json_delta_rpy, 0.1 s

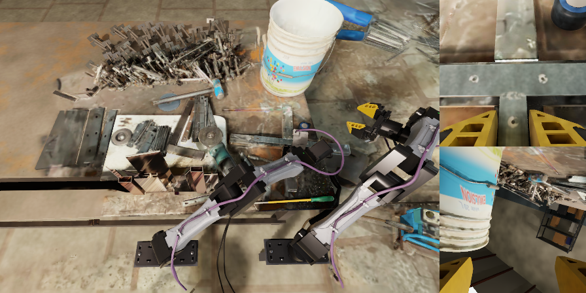R 414 -445 187, 69 67 -27, -73 62 -31, 61. L 378 -254 19, 72 -6 -70, -12 -99 -4, 21. Camera -41 41 810, 48 -1 -88, -1 -100 0

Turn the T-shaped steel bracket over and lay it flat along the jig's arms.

{"left": {"position": {"x": 0.1, "y": 0.3, "z": -2.5}, "grip": 0.00}}
